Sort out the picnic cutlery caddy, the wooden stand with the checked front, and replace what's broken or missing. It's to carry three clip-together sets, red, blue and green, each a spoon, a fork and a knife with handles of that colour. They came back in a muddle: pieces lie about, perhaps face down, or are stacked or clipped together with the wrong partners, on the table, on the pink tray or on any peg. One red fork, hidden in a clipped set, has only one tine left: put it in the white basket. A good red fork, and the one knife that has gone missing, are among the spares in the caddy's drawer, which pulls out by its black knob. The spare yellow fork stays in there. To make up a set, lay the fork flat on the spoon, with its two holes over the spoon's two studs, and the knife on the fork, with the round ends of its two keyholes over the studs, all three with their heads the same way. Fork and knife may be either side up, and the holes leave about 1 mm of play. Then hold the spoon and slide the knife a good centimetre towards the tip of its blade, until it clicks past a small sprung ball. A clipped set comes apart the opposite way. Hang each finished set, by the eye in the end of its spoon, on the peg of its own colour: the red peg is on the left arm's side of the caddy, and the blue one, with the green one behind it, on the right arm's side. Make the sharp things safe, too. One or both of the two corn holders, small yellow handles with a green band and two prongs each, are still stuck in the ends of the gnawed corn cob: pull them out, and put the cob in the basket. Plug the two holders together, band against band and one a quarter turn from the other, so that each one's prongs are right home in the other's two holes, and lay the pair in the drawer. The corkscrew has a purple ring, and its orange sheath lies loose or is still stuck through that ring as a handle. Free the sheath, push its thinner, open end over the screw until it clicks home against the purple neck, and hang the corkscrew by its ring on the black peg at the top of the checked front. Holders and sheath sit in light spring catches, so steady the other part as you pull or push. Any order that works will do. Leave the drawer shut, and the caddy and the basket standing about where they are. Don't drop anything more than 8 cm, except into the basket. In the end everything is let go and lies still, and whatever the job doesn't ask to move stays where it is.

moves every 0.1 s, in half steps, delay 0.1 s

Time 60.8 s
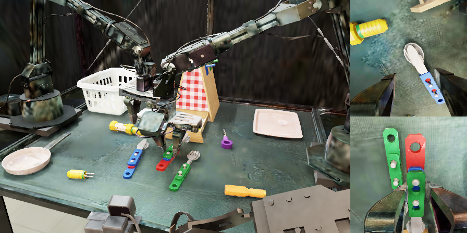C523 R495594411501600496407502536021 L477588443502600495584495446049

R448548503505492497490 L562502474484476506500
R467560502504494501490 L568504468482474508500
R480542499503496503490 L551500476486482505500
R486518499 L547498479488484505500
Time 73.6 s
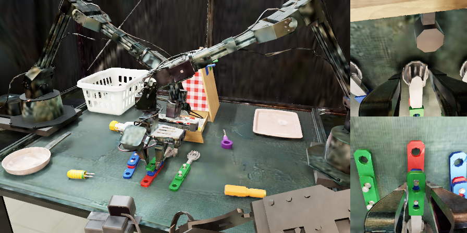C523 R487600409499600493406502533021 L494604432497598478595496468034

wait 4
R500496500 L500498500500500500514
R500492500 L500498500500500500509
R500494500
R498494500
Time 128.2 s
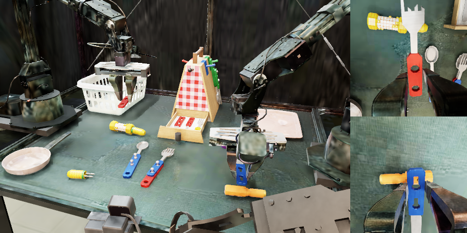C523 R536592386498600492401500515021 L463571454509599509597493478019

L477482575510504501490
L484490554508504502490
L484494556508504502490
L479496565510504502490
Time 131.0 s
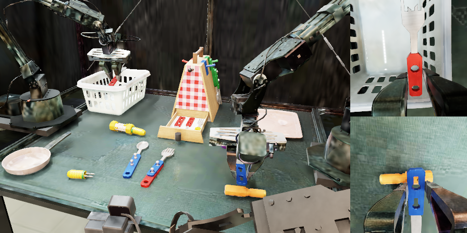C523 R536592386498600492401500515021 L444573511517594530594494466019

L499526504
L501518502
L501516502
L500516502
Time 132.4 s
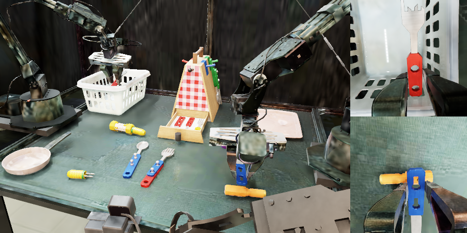C523 R536592386498600492401500515021 L444576511515594530594496466019

L500500500502500500520
L500500498500500500516
hold
hold
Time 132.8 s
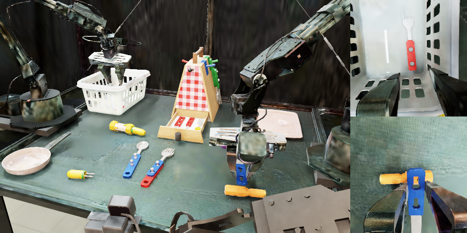C523 R536592386498600492401500515021 L444576512515594531594496467037

hold
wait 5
L504456491
L509412482500502500500
L521428458498504500500
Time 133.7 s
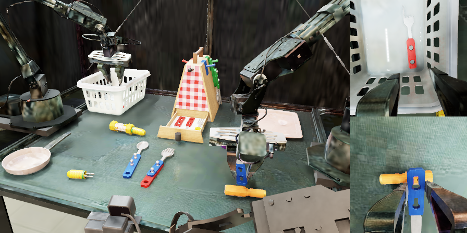C523 R536592386498600492401500515021 L444572510514594530594497467037

L530466437494502499500
L536492424494502500500
L528498447
L526500447496502501500
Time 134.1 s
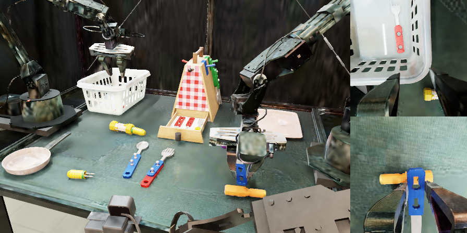C523 R536592386498600492401500515021 L449566500514595527594496465037

L530502439494498500500
L535504426493500502500
L528502447
L526502447494500500500
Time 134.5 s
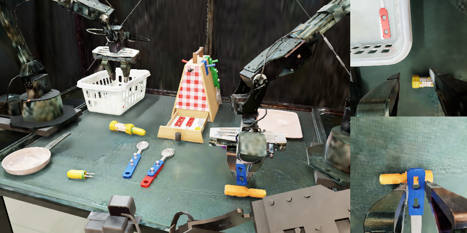C523 R536592386498600492401500515021 L454568488512596524594497465037

L530502439494498500500
L535504426492500500500
L524504444
L526504445494500500500
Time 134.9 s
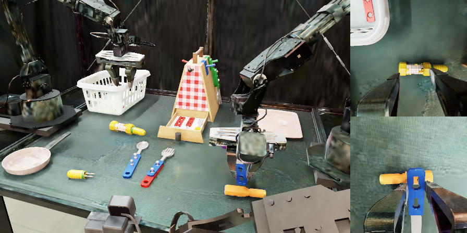C523 R536592386498600492401500515021 L458569478511597520594496466037

L532506438494498500500
L535508426494500500500
L524504444
L524506446494500500500
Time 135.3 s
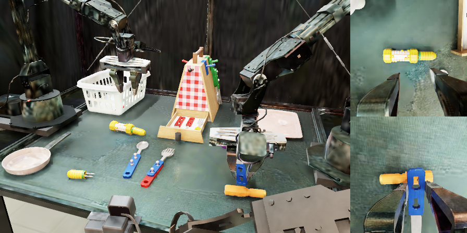C523 R536592386498600492401500515021 L463571467510598517594496466037

L530508439492500500500
L535512428491500502500
L527506443
L526506445494500499500
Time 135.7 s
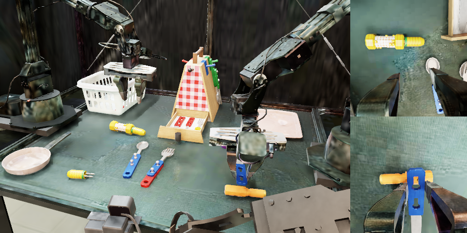C523 R536592386498600492401500515021 L467574457508599513594497466037

L530510437494498499500
L533512426492500500500
L524506444494500500500
L526508447494500500500
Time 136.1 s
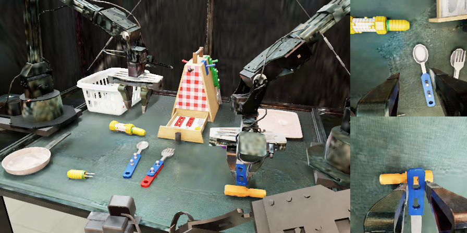C523 R536592386498600492401500515021 L472577446507599510594497466037

L530512439492498500500
L533514428492500500500
L522506444492500498500
L524506444492500498500
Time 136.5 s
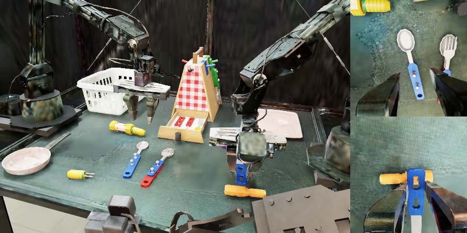C523 R536592386498600492401500515021 L477581436505600507594498466037

L530508437492498498500
L535514428492498500500
L525506442492500498500
L524504446492500498500
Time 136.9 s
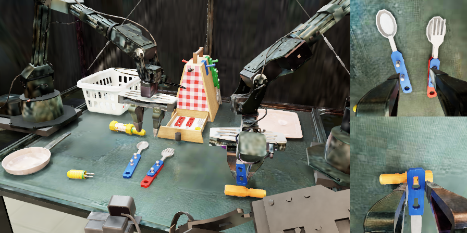C523 R536592386498600492401500515021 L481585426504600503594497466037

L526502445492500498500
L524504446494500500500
L521498450494500499500
L519494459494500499500
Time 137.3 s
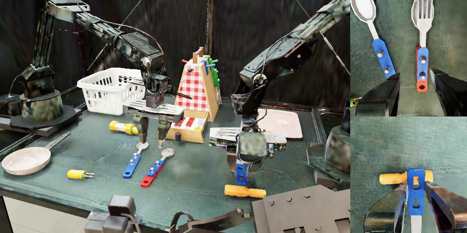C523 R536592386498600492401500515021 L485589417503600501594498466037

L515490475494498499500
L509492488
L505498495
L507500496
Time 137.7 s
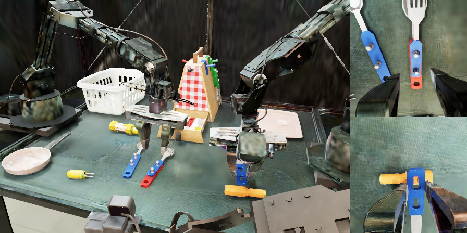C523 R536592386498600492401500515021 L486591413502600500594498466037

L505500497
L502502499
L502502500
L500502500
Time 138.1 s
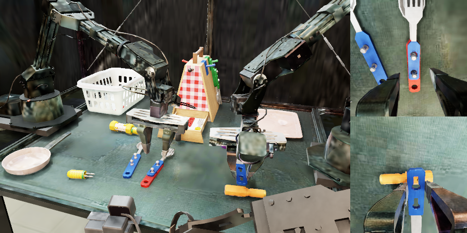C523 R536592386498600492401500515021 L487593413503600499594497466037

L500496500
L500492502
L500488500
L500488500
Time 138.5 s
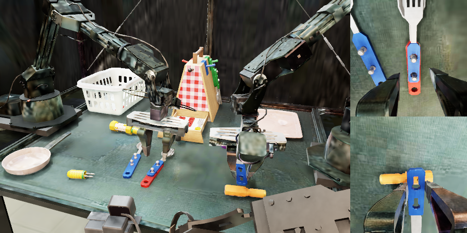C523 R536592386498600492401500515021 L487595413503600499594497466037

L500488500
L500488502
L502486500
L502484500
L502486499
L502486499
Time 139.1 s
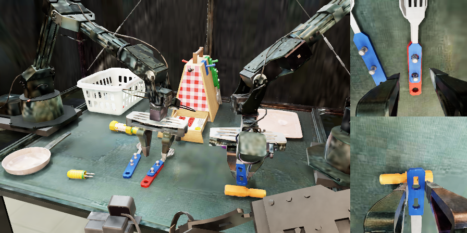C523 R536592386498600492401500515021 L487595413502600499594497466037

L502492500
L502496500
hold
hold
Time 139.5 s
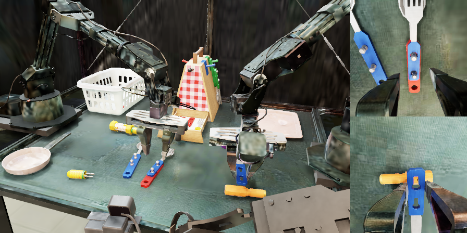C523 R536592386499600492401500515021 L487594413503600498594496466037

hold
L501512502500502498500
L501524502
L503530505
L501530504
L499532504
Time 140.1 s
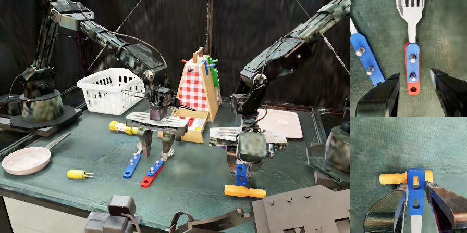C523 R536592386499600492401500515021 L487595413505600497594494466037

L499534506
L497538505
L497538505
L497538505
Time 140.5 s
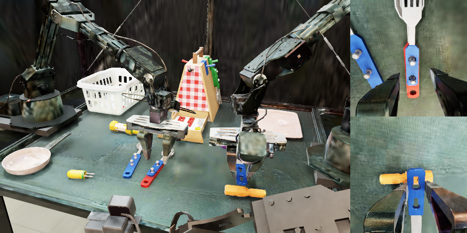C523 R536592386499600492401500515021 L488597412506600497594494466037

L497532505
L499528506
L499524506
L496524507
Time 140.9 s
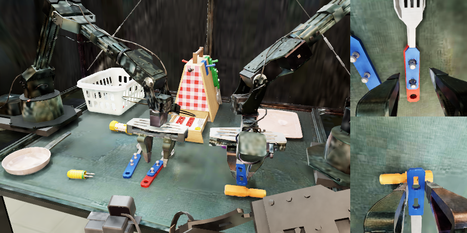C523 R536592386499600492401500515021 L488599412506600497594494466037

L496522507
L499522506
L499516504
L499510504
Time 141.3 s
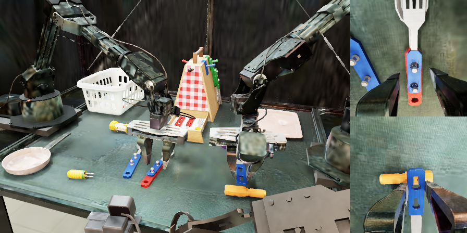C523 R536592386499600492401500515021 L487601413504600498594495466037

L500504502
L501500502
hold
hold
hold
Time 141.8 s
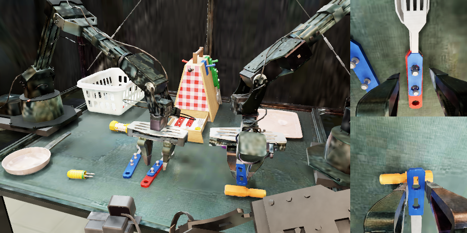C523 R536592386499600492401500515021 L487602413504600498594496466037

hold
hold
L500500498498500500463
L500500500498500500463
L498500500500500500477
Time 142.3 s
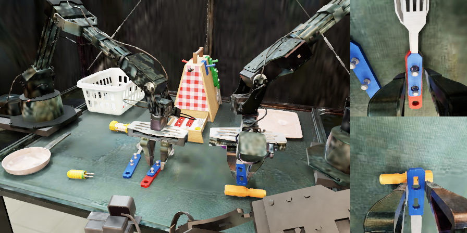C523 R536592386499600492401500515021 L487602413504600498594495466021

L500500500500500500482
L500500500500500500482
L500500500500500500482
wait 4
L498500500
L498500500500498502490
L498498500
L497496497
L498494500
L498488500
L498486500
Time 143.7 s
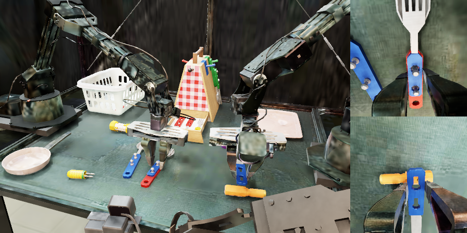C523 R536592386499600492401500515021 L487602413504600498594496466019

L500484498499498498490
L503476497
L503468497
L503470497
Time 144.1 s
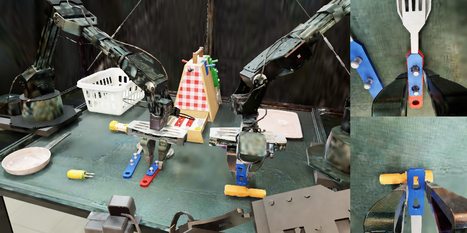C523 R536592386499600492401500515021 L487602414503600498594497466019

L505476495
L505480495
L505482495
L505482495
L505482495
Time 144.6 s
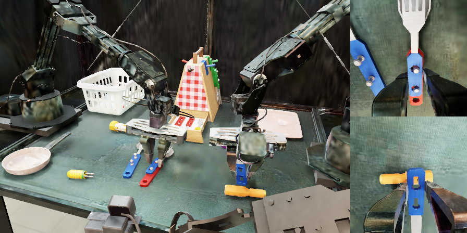C523 R536592386499600492401500515021 L487600414503600498594497466019

L505484495
L503488495
L503492497
L503496497
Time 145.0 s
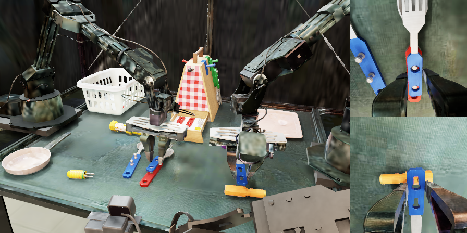C523 R536592386499600492401500515021 L487599413504600498594496467019

hold
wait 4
L498470501
L498442501
L473450518500490498490
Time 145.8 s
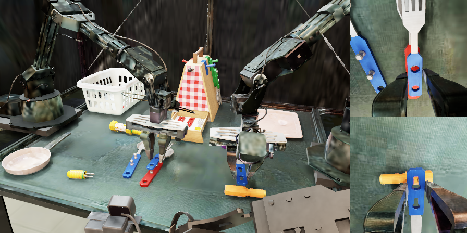C523 R536592386499600492401500515021 L487595413504600498594495467019

L449474532499480498490
L447496530500484500490
L447510530501488502490
L449518530501488502490
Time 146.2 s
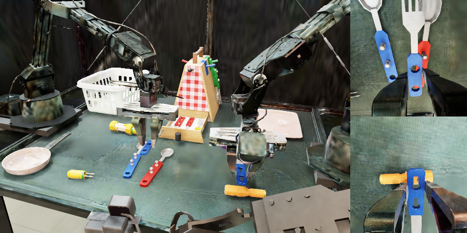C523 R536592386499600492401500515021 L481589418507600496597492476019

L449520529501488502490
L457520524501490502490
L466516518501494502490
L479524511
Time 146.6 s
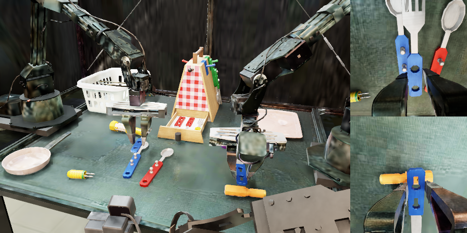C523 R536592386499600492401500515021 L474590422508600496598491485019

L486530507
L488534505
L488536505505500505490
L486540505505500505490
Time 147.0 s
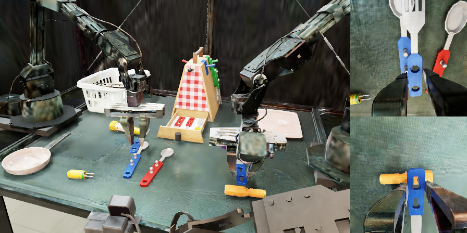C523 R536592386499600492401500515021 L474591422510599495598490485019

L486544505504500507490
L486542505504502507490
L486538507504502507490
L486534507504500507490
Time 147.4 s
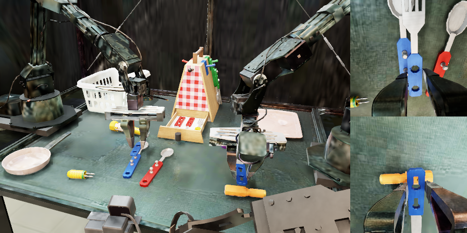C523 R536592386499600492401500515021 L475593422510599495598489485019

L486530507504500507490
L483530508506502508490
L483530508506502508490
L486528507504502507490
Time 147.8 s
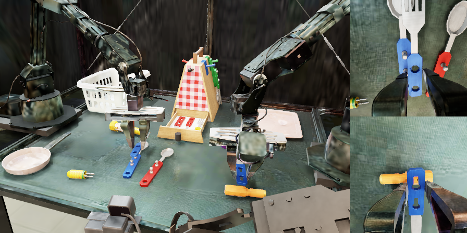C523 R536592386499600492401500515021 L474594422510599495598489485019

L489520503503500505490
L491512502
L496506501
L498504501
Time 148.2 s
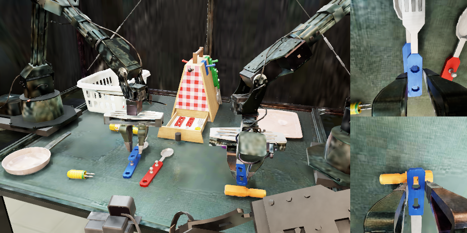C523 R536592386499600492401500515021 L473596422507600497599492485019

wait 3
L498502501501500502490
L495506503
L498504501
hold
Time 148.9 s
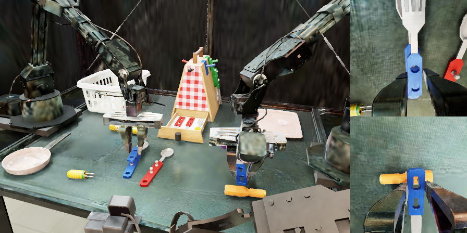C523 R536592386499600492401500515021 L472597423506600498599493485019

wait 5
L498506501501500502490
L497512503503500503490
L498510501
L500510500
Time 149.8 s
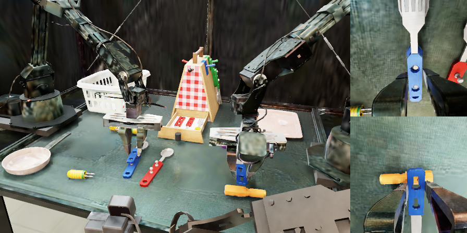C523 R536592386499600492401500515021 L472599423505600499599495485019

L500512500502502500490
L500510500
L502512499
L503514497
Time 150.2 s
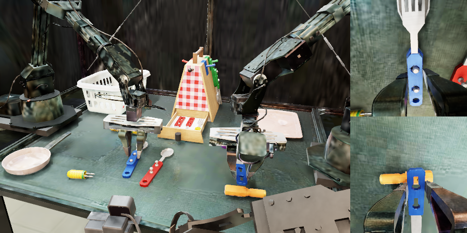C523 R536592386499600492401500515021 L471601423504600500599496484019

L505508497
L503504497
L503500497
L503500497
L503500497
L503500497
L503500497
L502502499
hold
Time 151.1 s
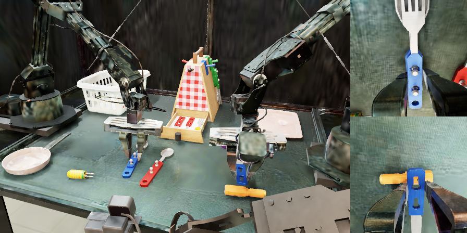C523 R536592386499600492401500515021 L472602423504600500599496484019

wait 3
L500502500500500500518
L500500500500500500518
L500500500500500500515
L500494500
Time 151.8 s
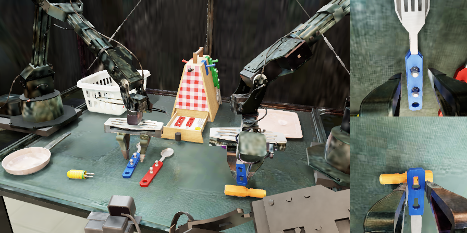C523 R536592386499600492401500515021 L472603423504600500599496484034

L500494500
hold
hold
hold
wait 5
